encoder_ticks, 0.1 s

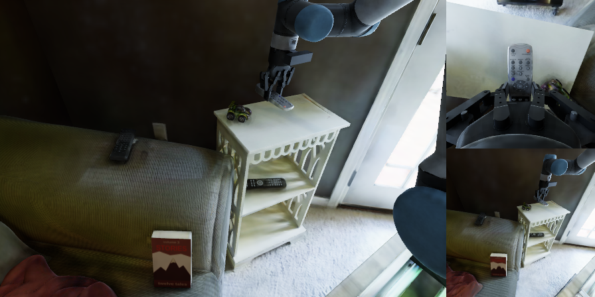R joints -200 -64 101 -128 -89 158, 616 -78 84, 3 1 -100, -3 100 1, 44. Camera 71 501 441, 65 -45 -61, -55 -84 4
-229,1321,3197,587,1040,3850,44

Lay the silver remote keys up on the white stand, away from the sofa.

-336,1330,3255,533,1028,3785,4
